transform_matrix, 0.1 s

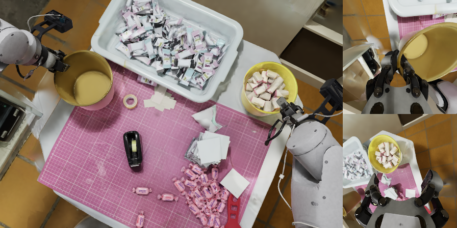R 598 -180 187, 52 6 -85, -27 -93 -24, 120. L 446 443 142, 22 -17 -96, -8 -99 15, 4. Camera 288 20 1014, 20 10 -98, 46 -89 0
right matrix: 0.811 -0.274 0.516 0.598 -0.355 -0.933 0.064 -0.180 0.464 -0.236 -0.854 0.187; gripper: 0.120
left matrix: 0.972 -0.080 0.223 0.446 -0.043 -0.985 -0.166 0.443 0.233 0.152 -0.961 0.142; gripper: 0.004

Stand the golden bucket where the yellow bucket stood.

right matrix: 0.812 -0.272 0.516 0.597 -0.355 -0.932 0.067 -0.179 0.463 -0.238 -0.854 0.187; gripper: 0.121
left matrix: 0.971 -0.079 0.225 0.439 -0.041 -0.985 -0.169 0.441 0.235 0.155 -0.960 0.143; gripper: 0.000
